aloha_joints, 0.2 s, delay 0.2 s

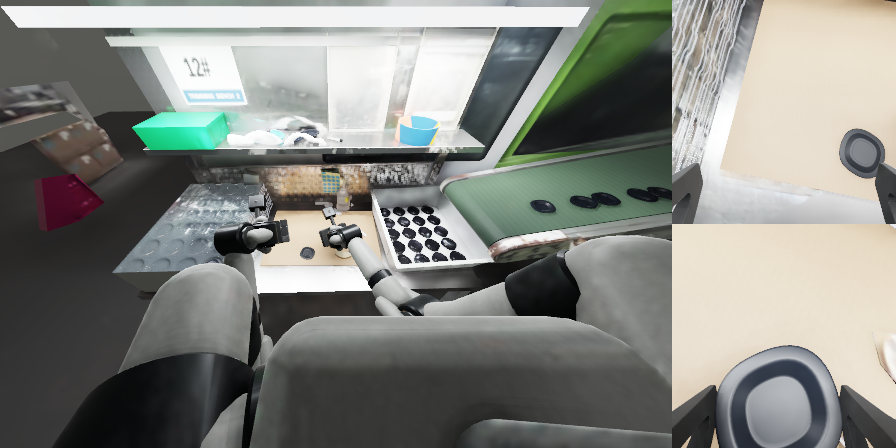R joints 2 -15 -25 -81 -12 45 1, 588 87 57, 64 29 -71, 42 -91 1, 62. L joints 20 10 18 -149 31 84 19, 467 277 206, 69 13 -71, 19 -98 1, 90. Torso joints 669. Base. Camera 64 61 664, 69 0 -72, 0 -100 0
[0.352, 0.178, 0.309, -2.607, 0.548, 1.458, 0.338, 1.00, 0.030, -0.255, -0.439, -1.412, -0.205, 0.785, 0.018, 0.69, 0.669, 0.000, 0.000, 0.000]

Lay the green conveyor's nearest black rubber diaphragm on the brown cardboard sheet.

[0.352, 0.178, 0.309, -2.607, 0.548, 1.458, 0.338, 0.99, 0.030, -0.294, -0.419, -1.314, -0.227, 0.717, 0.018, 0.63, 0.669, 0.000, 0.000, 0.000]
